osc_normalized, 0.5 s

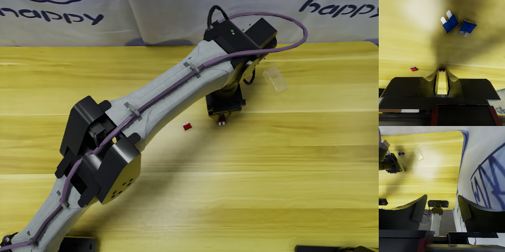R 274 -350 312, 44 2 -90, 2 -100 -1, 87. L 317 -53 19, 0 -1 -100, 17 -98 1, 18. Camera 143 11 629, 23 2 -97, 3 -100 -1

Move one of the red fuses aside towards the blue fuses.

[0.000, 0.000, 0.000, 0.000, 0.000, 0.000, -1.00, -0.013, 0.006, -0.071, 0.038, 0.031, -0.001, 0.82]
